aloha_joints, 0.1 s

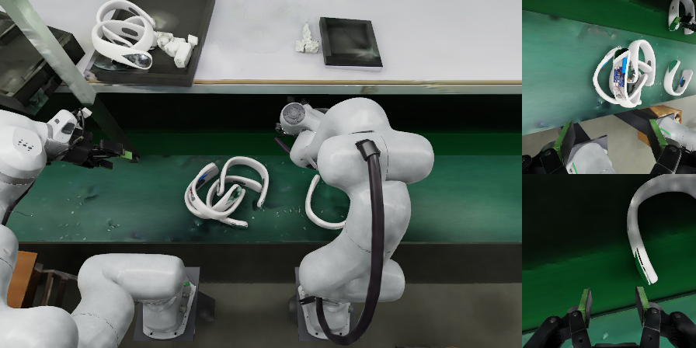R joints -4 21 9 -128 -59 167 72, 616 -181 104, 44 -10 -89, -19 -98 1, 58. L joints -1 -42 34 -146 -12 106 23, 332 376 352, 21 -51 -83, 5 -84 53, 88. Camera -102 -48 1116, 46 0 -89, 0 -100 0
[-0.019, -0.740, 0.590, -2.552, -0.214, 1.856, 0.406, 1.00, -0.065, 0.359, 0.162, -2.231, -1.027, 2.923, 1.251, 0.66]

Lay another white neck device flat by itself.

[-0.019, -0.740, 0.590, -2.552, -0.214, 1.856, 0.406, 1.00, 0.010, 0.302, 0.196, -2.253, -0.946, 2.807, 1.415, 0.66]
